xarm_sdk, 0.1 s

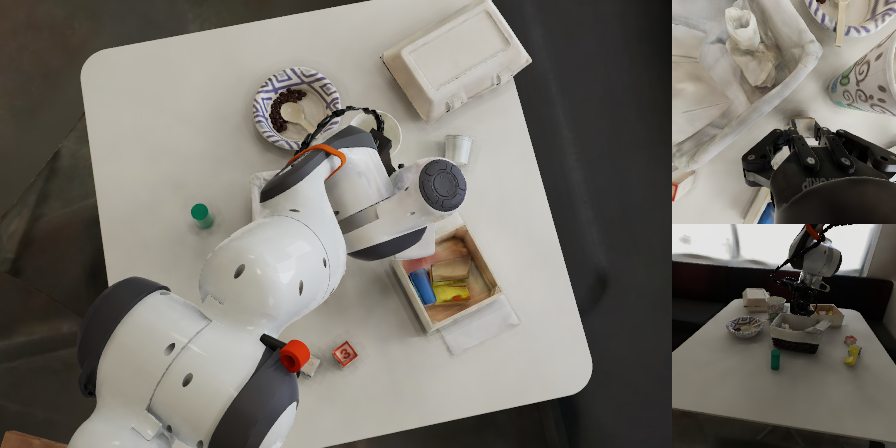R 598 -189 19, 9 24 -97, 92 -38 0, 31. Camera 249 -211 1311, 23 6 -97, 25 -97 0
arm.set_servo_cartesian([598.0, -189.1, 18.8, -179.7, -15.0, 67.5])
arm.set_gripper_position(299)

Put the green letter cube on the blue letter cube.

arm.set_servo_cartesian([592.6, -188.5, 48.6, -179.7, -15.0, 67.2])
arm.set_gripper_position(156)
